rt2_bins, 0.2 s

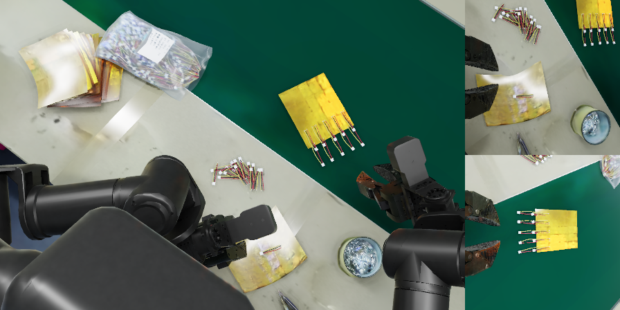R 469 -149 108, 24 44 -87, 88 -48 0, 23. L 209 -11 107, 28 -19 -94, -56 -83 0, 21. Camera 155 -38 1164, 17 12 -98, 60 -80 0

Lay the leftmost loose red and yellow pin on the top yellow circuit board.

1 128 128 128 128 128 128 190 128 128 128 128 128 128 197
